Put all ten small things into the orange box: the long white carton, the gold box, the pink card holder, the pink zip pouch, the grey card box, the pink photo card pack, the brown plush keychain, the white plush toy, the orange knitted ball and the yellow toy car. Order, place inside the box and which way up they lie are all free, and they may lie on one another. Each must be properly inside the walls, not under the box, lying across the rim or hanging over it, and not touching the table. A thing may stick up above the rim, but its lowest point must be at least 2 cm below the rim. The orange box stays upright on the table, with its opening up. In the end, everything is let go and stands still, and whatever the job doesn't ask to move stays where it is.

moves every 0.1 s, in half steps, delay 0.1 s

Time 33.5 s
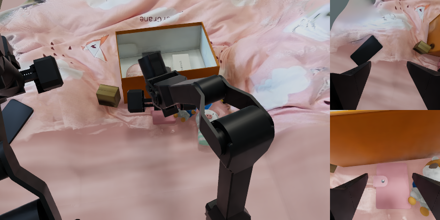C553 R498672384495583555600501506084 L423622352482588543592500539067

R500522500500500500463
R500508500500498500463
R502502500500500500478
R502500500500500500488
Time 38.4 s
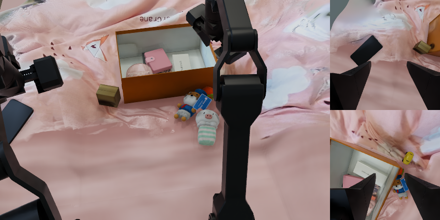C553 R537638401509598516546510412054 L423622352482588543592500539067

R588564446483552522500
R555588465482526512500
R522584485487506504500
R511570495494502501500
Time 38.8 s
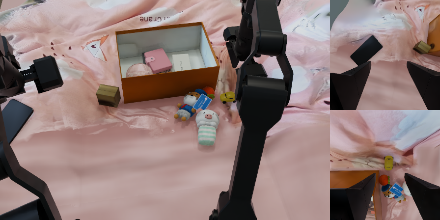C553 R553653391499600501514501401054 L423622352482588543592500539067

R504536501
R500512500
hold
hold
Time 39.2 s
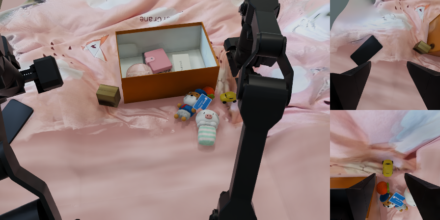C553 R553657391499600500513501401054 L423622352482588543592500539067

hold
hold
R497526504
R493554507500498500500
R495568507
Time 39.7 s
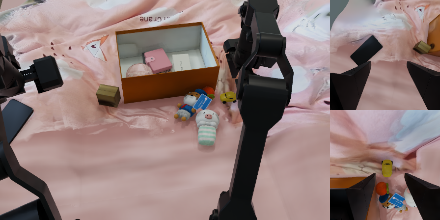C553 R553660391499600501514501401054 L423622352482588543592500539067

R497570506
R499554504
R502540500
R502518500502500500460
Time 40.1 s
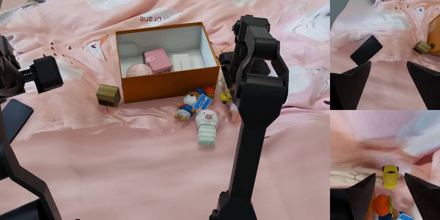C553 R552673392499600501514501401054 L423622352482588543592500539067

R500508500500500502460
R500502500500500500468
R500500500500500500487
R500500500500500500489
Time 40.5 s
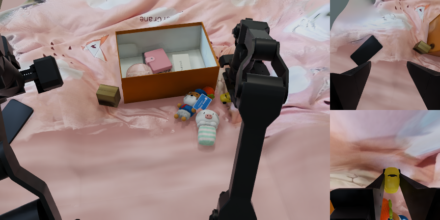C553 R552674392499600501514501401020 L423622352482588543592500539067

R500498502500500500489
R500498502500500500489
hold
R500468498
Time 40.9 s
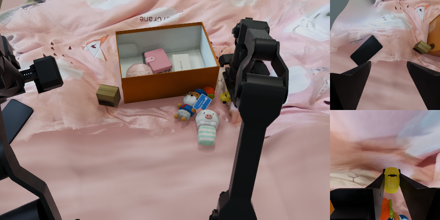C553 R552674392499600501514501401020 L423622352482588543592500539067

R498434498
R494390497504498499490
R492362497508498499490
R465354505513484496490
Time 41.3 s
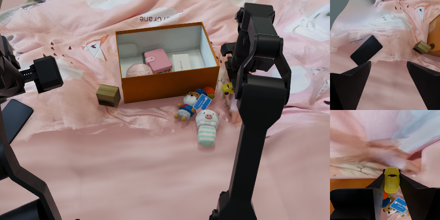C553 R551655392499600503515503401020 L423622352482588543592500539067

R440358512515472494490
R412404520512440490490
R406446525508416485490
R416482525507404481490
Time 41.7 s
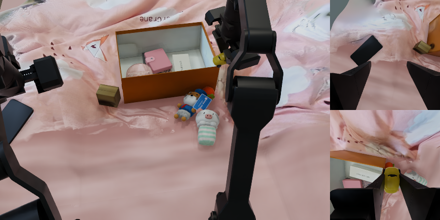C553 R536635396502599512550510414020 L423622352482588543592500539067

R426494524507404481490
R434498521508406483490
R432498523510404483490
R416512527510404487490
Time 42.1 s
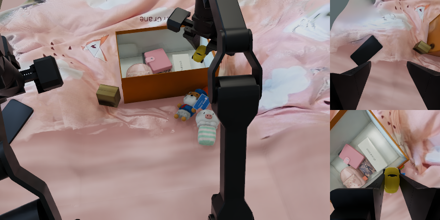C553 R522634401502598520594505465020 L423622352482588543592500539067

R399522530510404489490
R411574528503432492490
R430616527497458495490
R461628517490484497490
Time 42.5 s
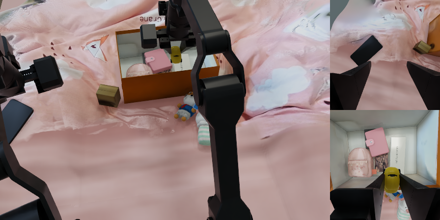C553 R505647407495597522599502514020 L423622352482588543592500539067

R481612509490496499490
R493578505
R497560504
R500530502500500500524
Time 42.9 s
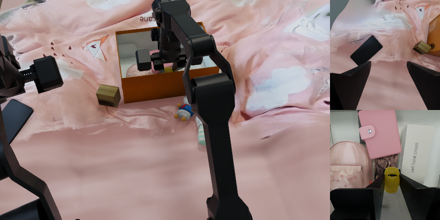C553 R503665407496598517599501516020 L423622352482588543592500539067

R500510502500500500524
R500500500500500500518
hold
hold
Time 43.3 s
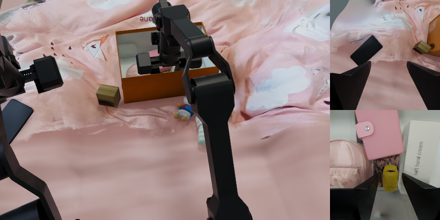C553 R503667408496598517599501516043 L423622352482588543592500539067

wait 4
R501468496
R503436492
R511394477
R521374463502502500500
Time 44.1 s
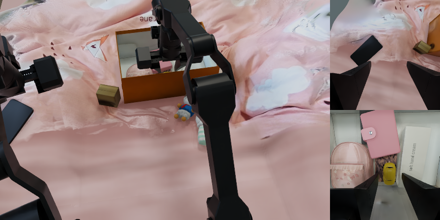C553 R504656406496598517599501516043 L423622352482588543592500539067

R540384431504508501528
R554404403506514501528
R565466384510522501516
R571518379512528502500
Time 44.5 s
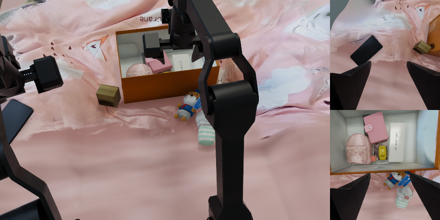C553 R513636388497598522600502508072 L423622352482588543592500539067

R571556381512528500500
R571566385512526500500
R556568403508518499500
R548564420504512499500
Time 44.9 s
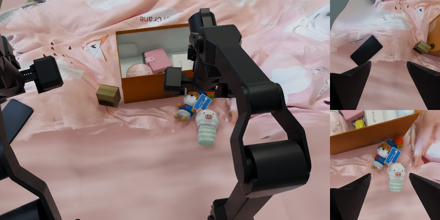C553 R527648365501595530599502490072 L423622352482588543592500539067

R529558450
R518556472
R505532491
R503510496
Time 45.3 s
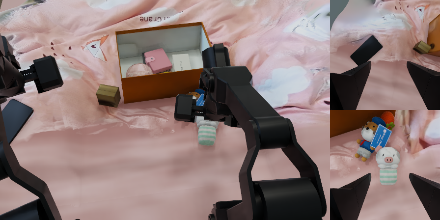C553 R531658358503595531599501487072 L423622352482588543592500539067

hold
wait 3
R497538504
R497574510
R497582506
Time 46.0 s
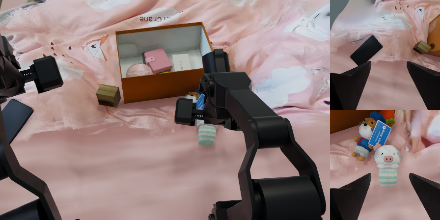C553 R531665359503595531599501488072 L423622352482588543592500539067

R497564504
R500534502500500500460
R500512500500500500460
R500500500500500500460
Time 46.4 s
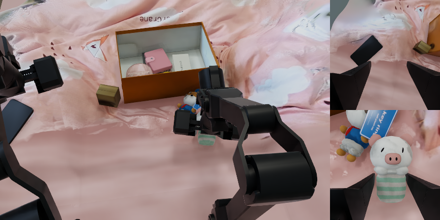C553 R530673359503595531599501488050 L423622352482588543592500539067

R502500500500500500474
R502500500500500500474
R500500500500500500474
hold
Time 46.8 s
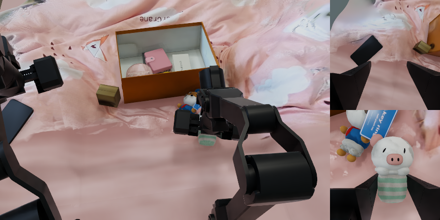C553 R530673359502595531599502488042 L423622352482588543592500539067

hold
R499464506
R496428512
R491388537
R487370553500498498490
R479362580503494494490
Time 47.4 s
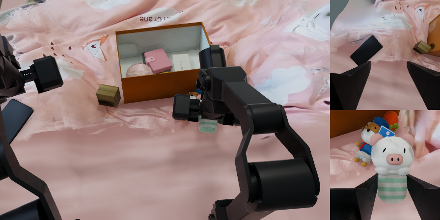C553 R529654366502595531599501489042 L423622352482588543592500539067

R477374590499490490490
R472404615500486486490
R467432635501484482490
R465472649503482480490
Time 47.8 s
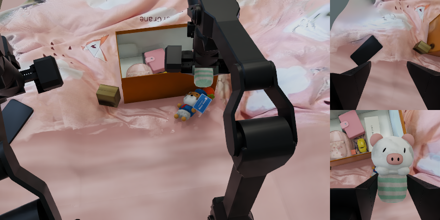C553 R525635385507595531600494495042 L423622352482588543592500539067

R462494654505480480490
R467550637506484485490
R472592615508490489490
R478606586507494495490
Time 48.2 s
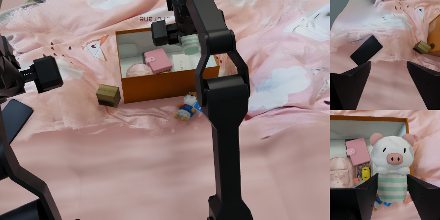C553 R517643416515592535598481508042 L423622352482588543592500539067

R483602564
R491576537498500500490
R495560520492500499490
R499532506494500499519
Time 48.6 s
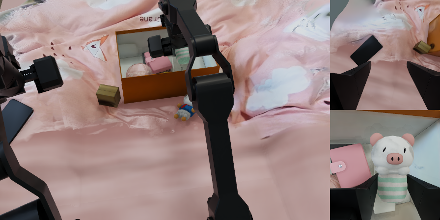C553 R515660424516593534598480509042 L423622352482588543592500539067

R498510502500500500519
R498500502500500500517
R498496502
hold
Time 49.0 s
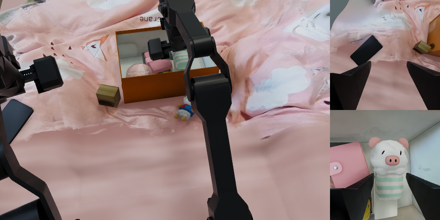C553 R515661424516593533598480509060 L423622352482588543592500539067

hold
hold
R499470490502500500500
R501438478506500501500
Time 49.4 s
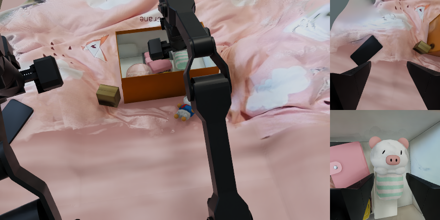C553 R515661424516593533598480509060 L423622352482588543592500539067

R500412441505514509500
R500404411502528514500
R500418381507552525505
R500434367513570534505
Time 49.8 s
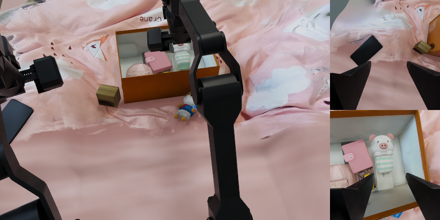C553 R516642408514593534599488490062 L423622352482588543592500539067

R500488359520576533500
R500530357522574529500
R497576391516548516500
R500592429511526510500
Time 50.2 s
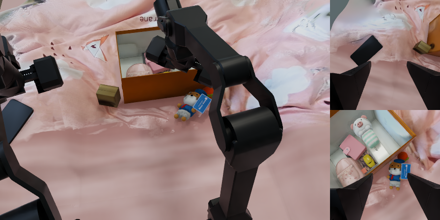C553 R515643384515591539585509448065 L423622352482588543592500539067

R499582464504508503500
R499566478
R499532490
R501512496
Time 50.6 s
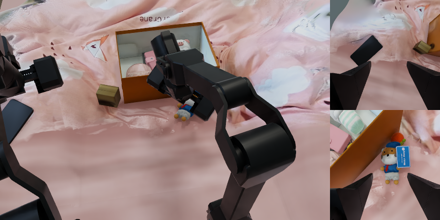C553 R515658375516590541580513442065 L423622352482588543592500539067

hold
hold
R497526504500488500500
R497554508500476498500
R497568506500480498500
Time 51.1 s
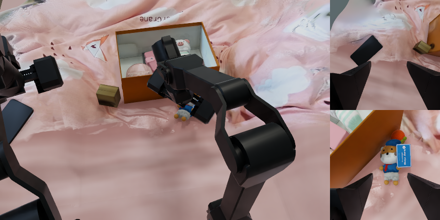C553 R515662376513589543584513448065 L423622352482588543592500539067

R497568504500492500500
R500554502
R498542500
R498520502500498500460
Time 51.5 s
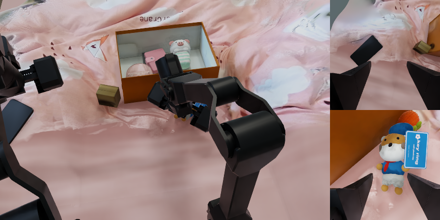C553 R514673376511589543586513451065 L423622352482588543592500539067

R500508500500498500460
R500502500500500500464
R500502500500500500485
R500500500500500500487
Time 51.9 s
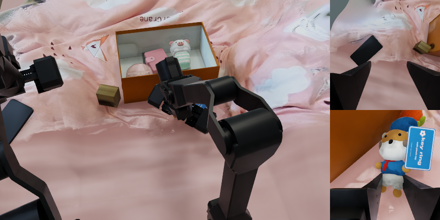C553 R514674377511589544587513452028 L423622352482588543592500539067

R500502498498500498487
R501468494498500500487
R503432492
R505384491
R506358489
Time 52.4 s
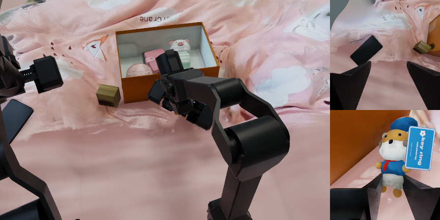C553 R515663375511590543587512451027 L423622352482588543592500539067

R492344513502490500490
R477348537502482500490
R463400561502446498490
R456454573503418496490
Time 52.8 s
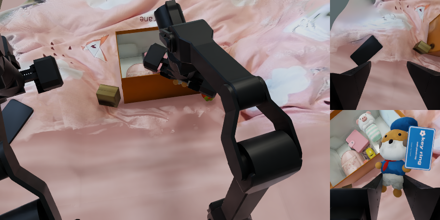C553 R512634382505589545593513464027 L423622352482588543592500539067

R449504588503406494490
R442520595503410496490
R443556601502448498490
R441582603502482500490
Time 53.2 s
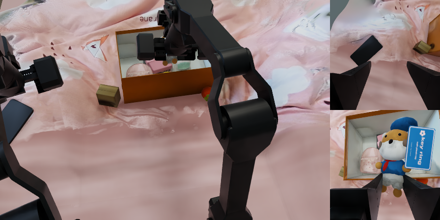C553 R502638398481589541598512518027 L423622352482588543592500539067

R452592584
R467588566
R483568538
R491556519
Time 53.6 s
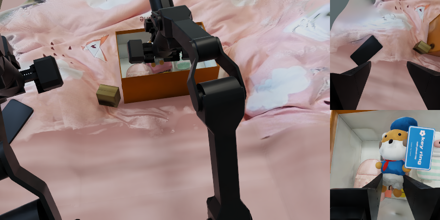C553 R494658414480589540597512522027 L423622352482588543592500539067

R495528507500500500526
R498510502500500500526
R498498500502500500519
hold
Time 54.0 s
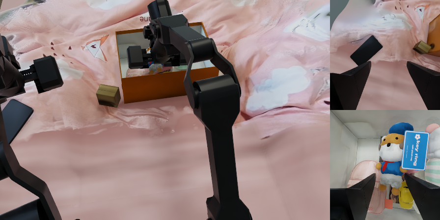C553 R493662414479589541597512522053 L423622352482588543592500539067

hold
hold
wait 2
R509466495
R516434490
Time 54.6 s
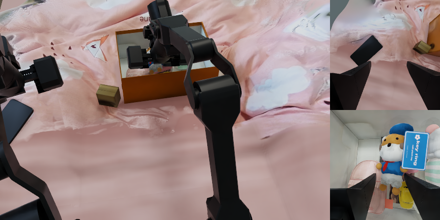C553 R493661414479589541597512522053 L423622352482588543592500539067

R554410473509502495500
R587404458518506490500
R617434442520508487512
R632458436522510487512
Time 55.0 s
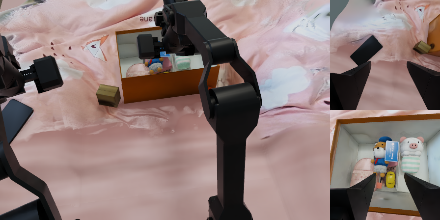C553 R509642407486585550598506519059 L423622352482588543592500539067

R639488431513506492505
R641500433505502497500
R595548455
R547588478
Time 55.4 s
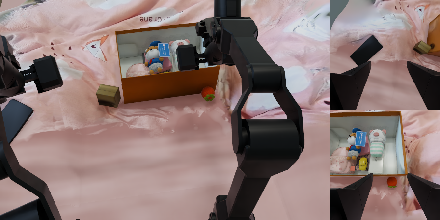C553 R535642394490583556599501517065 L423622352482588543592500539067

R506592497
R497572504
R495536503
R498514500
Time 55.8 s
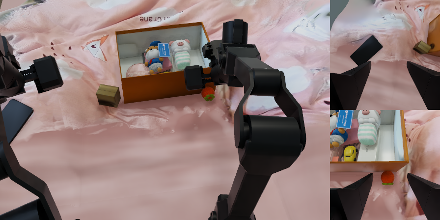C553 R535657394489583555598501517065 L423622352482588543592500539067

hold
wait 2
R497540504
R497578510
R495584505
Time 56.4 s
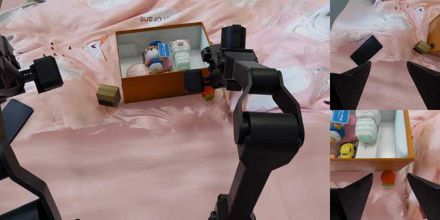C553 R534664395489583555598501517065 L423622352482588543592500539067

R499564504
R500534502500500500460
R500514500498500500460
R500500500500500500460
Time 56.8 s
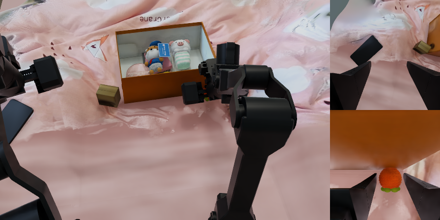C553 R534672395489583555598501517028 L423622352482588543592500539067

R498500500500500500479
R498502500500500500485
R500500500500500500486
R500500500500498500486
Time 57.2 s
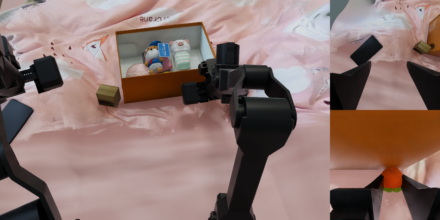C553 R534673395489583555598501517023 L423622352482588543592500539067

hold
R502470498
R505440493
R508398489
R508376485
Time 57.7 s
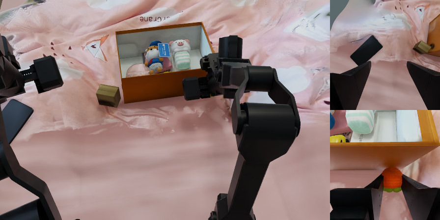C553 R535665394489583555599501517022 L423622352482588543592500539067

R490364503496500497490
R469366520492502497490
R437414544470506486490
R429466557452508479490
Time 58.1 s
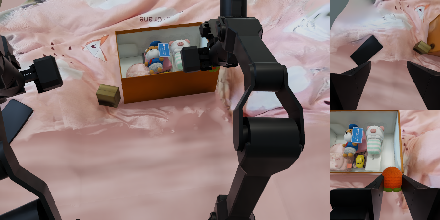C553 R530637399493587549599499516022 L423622352482588543592500539067

R448498539460506482490
R457548534469504488490
R451594544470504486490
R463608533477502489490
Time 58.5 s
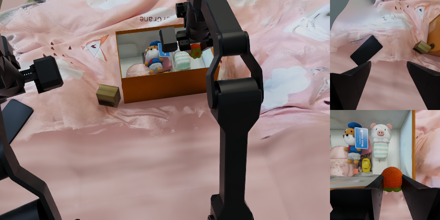C553 R519646408506597524599491514022 L423622352482588543592500539067

R484598516492500497490
R499570510
R497554506
R498526502500500500531
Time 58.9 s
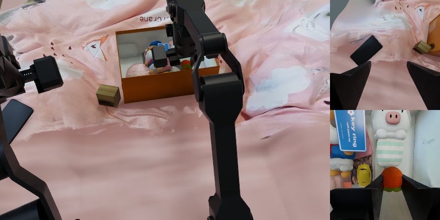C553 R517662409508598520599489513022 L423622352482588543592500539067

R500510498498498500531
R500500500500498500524
hold
hold
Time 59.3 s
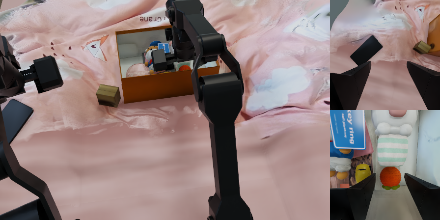C553 R517663409508598519598489514053 L423622352482588543592500539067

hold
R505468495 L511474510500504500500
R508436489 L520448519500508500500
R522400475502502502500 L546466545498544502500
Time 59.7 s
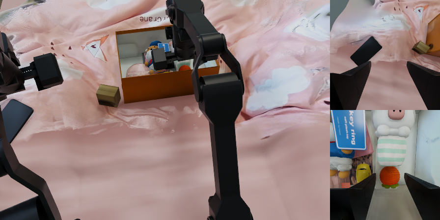C553 R517657409508598520598489514053 L425617354483588544593500536067

R536382459504504503500 L566502566494574503500
R554380443509510505500 L566526564491594507500
R564390432513514506500 L552528550493596507500
R573402423519520509500 L541532542495596509500
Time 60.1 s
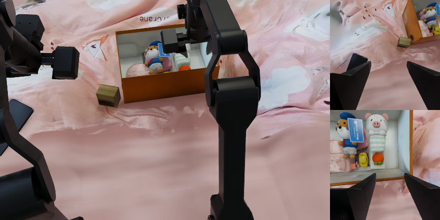C553 R527633398506597525599492507053 L436620366506590542598503480067

R574410419523524511500 L541536540495598509500
R581414414525526510500 L539534538496598512500
R587416411527526508500 L541532536498598512500
R589454410522522505500 L541534538500596512500
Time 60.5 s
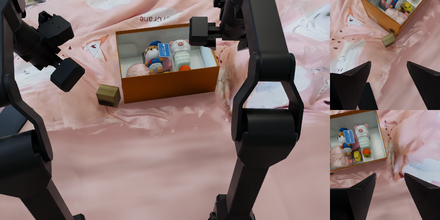C553 R543615381506591540599498489053 L444627374524593529563508422067

R587488411516516502500 L539534540500598512500
R556532445508508501500 L548562549503596510500
R523558479 L555590556505594511500
R502544498 L549604553503566506500
